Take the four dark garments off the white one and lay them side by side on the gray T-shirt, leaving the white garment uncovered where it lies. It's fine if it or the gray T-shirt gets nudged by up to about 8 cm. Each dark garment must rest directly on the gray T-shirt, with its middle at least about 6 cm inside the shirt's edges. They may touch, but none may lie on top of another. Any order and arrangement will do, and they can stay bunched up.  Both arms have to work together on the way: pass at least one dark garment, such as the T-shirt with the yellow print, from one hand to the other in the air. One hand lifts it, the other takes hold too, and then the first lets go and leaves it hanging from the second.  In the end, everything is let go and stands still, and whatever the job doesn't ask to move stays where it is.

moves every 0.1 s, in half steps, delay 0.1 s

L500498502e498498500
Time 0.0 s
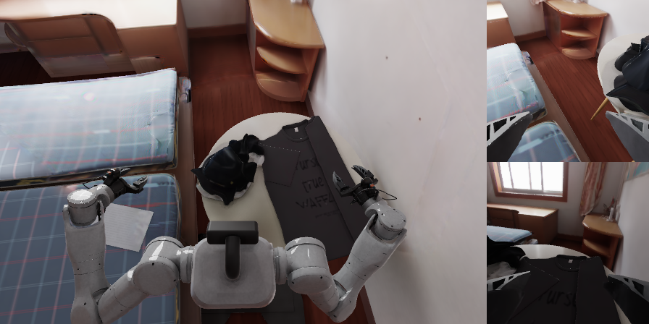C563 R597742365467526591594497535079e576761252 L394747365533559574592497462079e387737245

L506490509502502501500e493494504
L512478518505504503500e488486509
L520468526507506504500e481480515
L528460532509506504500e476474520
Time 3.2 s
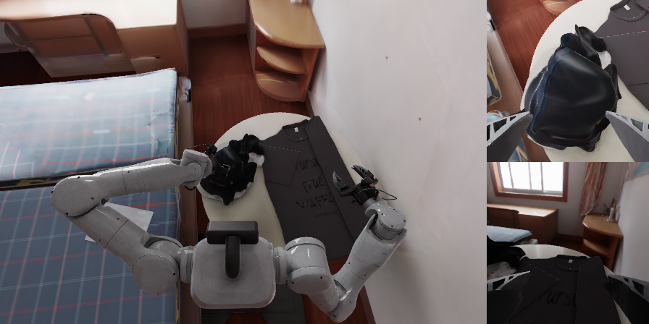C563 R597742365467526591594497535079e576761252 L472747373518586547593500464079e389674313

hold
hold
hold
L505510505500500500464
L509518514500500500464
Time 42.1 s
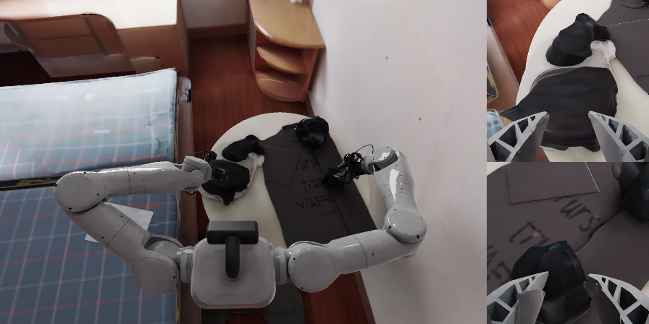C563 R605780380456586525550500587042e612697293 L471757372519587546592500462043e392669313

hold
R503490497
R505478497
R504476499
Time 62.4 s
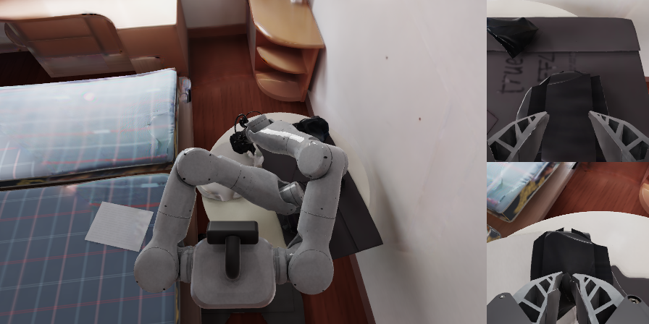C563 R499769417473587541583500555013e555670337 L566766333548587513527500404043e465673336

hold
R533496501501502498490e515490492
R612490495504506493490e549468472
R703486473506512488490e589444440
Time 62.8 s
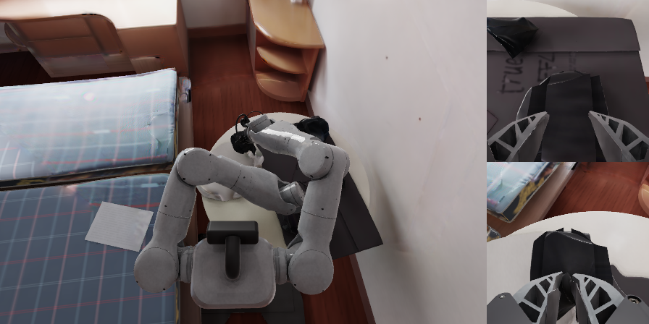C563 R503768417473587542584499555013e558669335 L566766333548587513527500404043e465673336

R742488438502518491490e613436414
R717496400498518500490e616446399
R650506387494514510490e597466404
R579508414494508512490e562484432
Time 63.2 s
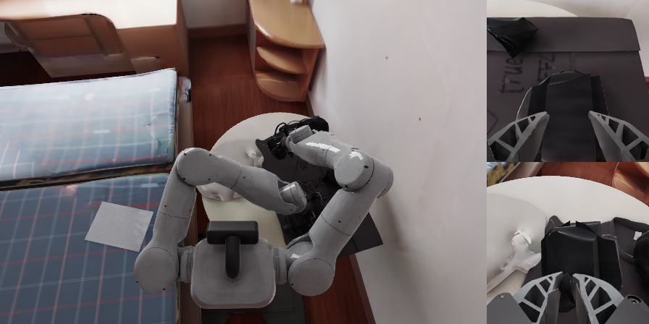C563 R544767404480587546588496547013e576659321 L566766333548587513527500404043e465673336

R528504461497504507490e526494469
R506500490
hold
hold
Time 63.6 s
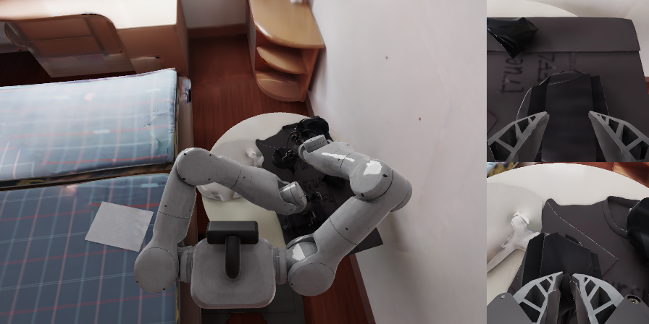C563 R551768396477587545590501544013e583657314 L566766333548587513527500404043e465673336

hold
hold
hold
R500512500
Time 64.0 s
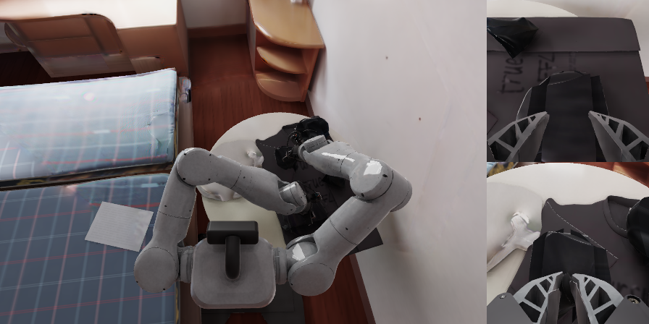C563 R551768396478587545590501544013e583657314 L566766333548587513527500404043e465673336

R500524500
R502532500
R500530500
R500530500
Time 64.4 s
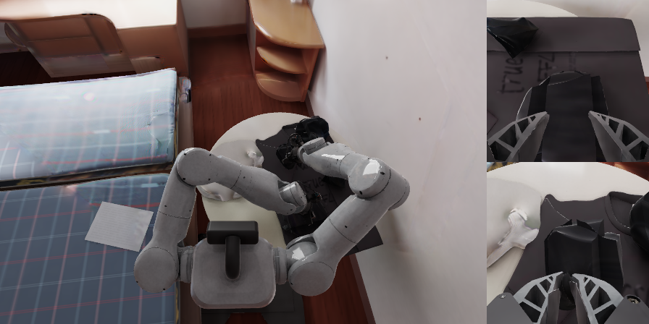C563 R551772396477587545590501544013e583659316 L566766333548587513527500404043e465673336

R500530500
R500532500
R500532502
R500532500
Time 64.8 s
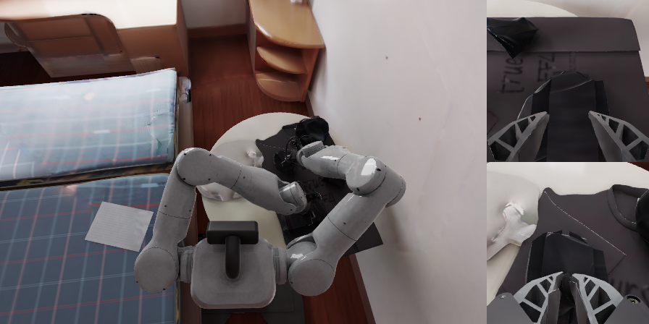C563 R551778396477587545590501544013e583662318 L566766333548587513527500404043e465673336

R498530500
R498530500
R500530500
R501526498
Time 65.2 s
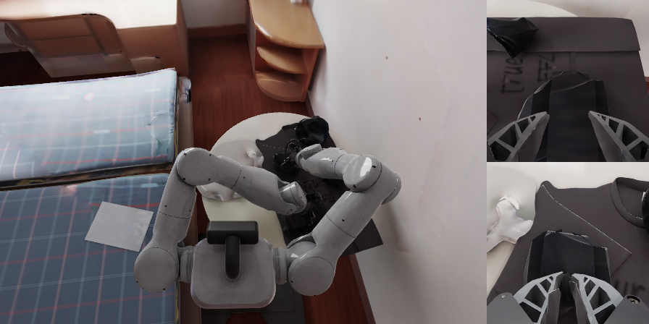C563 R551783396477586545590501544012e583666321 L566766333548587513527500404043e465673336

R500522498
R501522498
R500514498500500498531
R500506500500500498531
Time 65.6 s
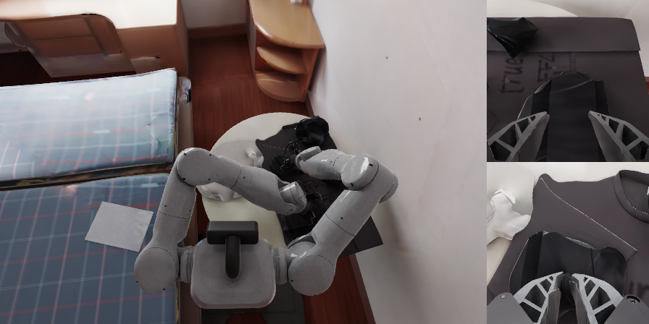C563 R551787396478587545590501544015e583668323 L566766333548587513527500404043e465673336

R498502500500498500524
R498504499500498500506
R500502500
hold
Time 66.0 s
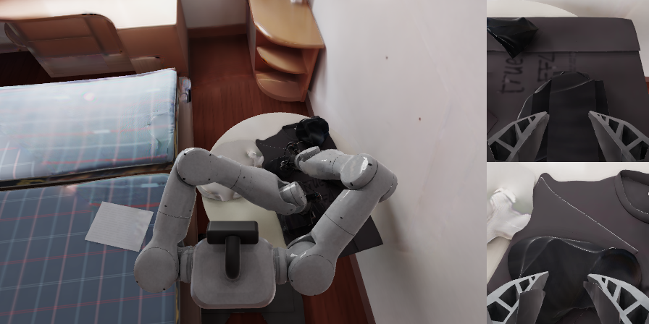C563 R551788396477587545590500544042e582668323 L566766333548587514527500404043e465673336

hold
R501490498
R503478495
R503468495
R501476498
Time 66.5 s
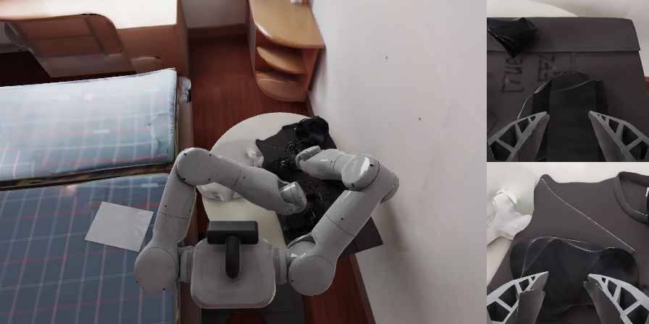C563 R551785395478587545590500545042e583666322 L566766333548587514527500404043e465673336

R501476498
R503474495
R503468495
R501468496
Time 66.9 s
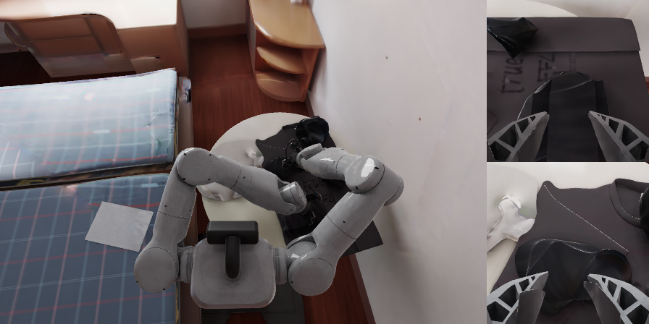C563 R552780395478587545589500545042e583663319 L566766333548587514527500404043e465673336

R501468496
R501478498
R502490500
hold
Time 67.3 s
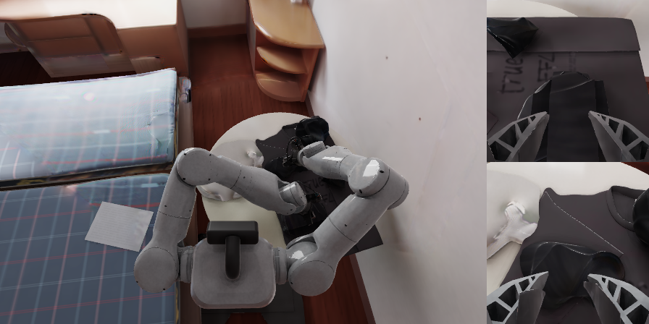C563 R552775395478587545589500545042e584660316 L566766333548587514527500404043e465673336

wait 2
R500490492e496488493
R507464476500498498500e486462475
R515432459500494498500e472432449
R529408448e462414427
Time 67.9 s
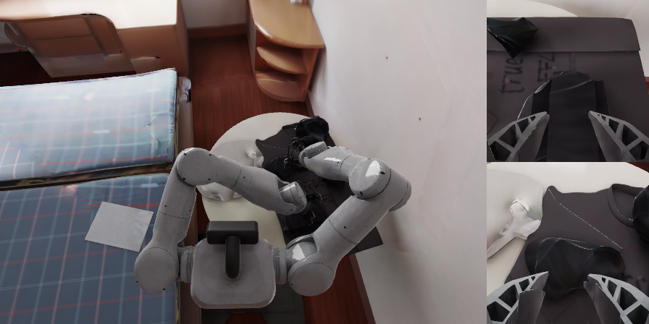C563 R552771390477587543589501546042e582655312 L566766333548587514527500404043e465673336

R540402443503502497500e461416411
R539414448504506499500e466432414
R527440467504506501500e475458438
R514472489e489482472
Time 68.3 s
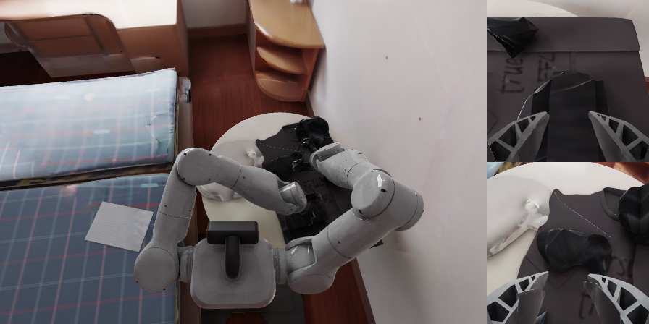C563 R559755379477587544589501545042e576642298 L566766333548587514527500404043e465673336

R503492497
hold
hold
hold
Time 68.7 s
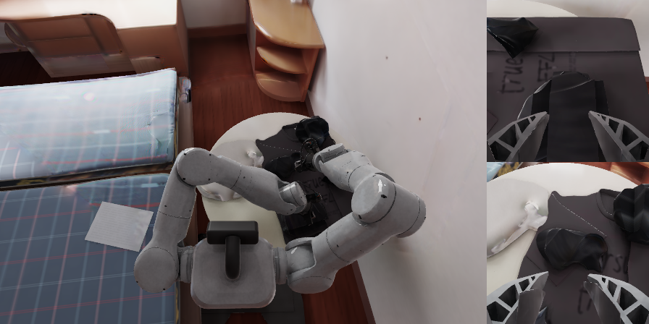C563 R560753378478587545590501544042e574640295 L566766333548587514527500404043e465673336

hold
hold
hold
hold
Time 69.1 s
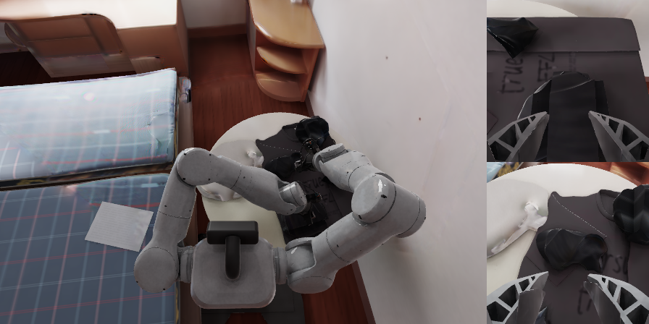C563 R560753378478587545590501544042e574640295 L566766333548587514527500404043e465673336

hold
hold
hold
hold
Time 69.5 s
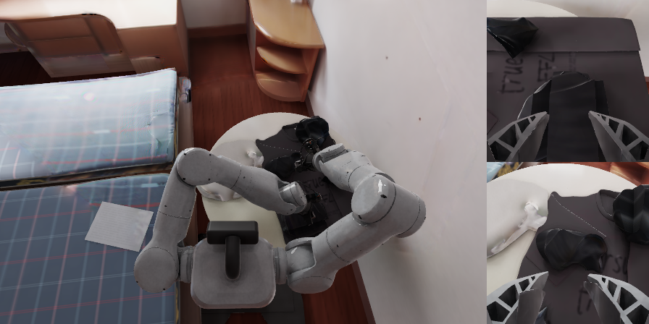C563 R560753378478587545590500544042e574640295 L566766333548587514527500404043e465673336

hold
hold
hold
hold
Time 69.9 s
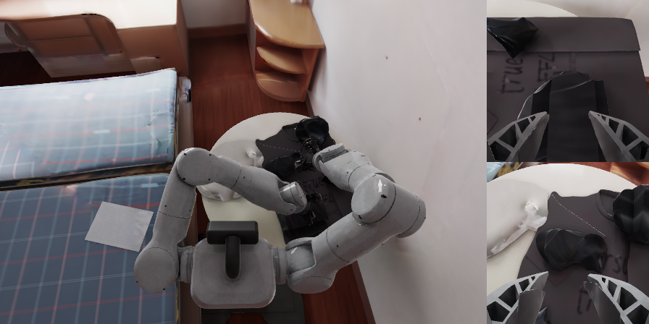C563 R560753378478587545590500544042e574640295 L566766333548587514527500404043e465673336

done
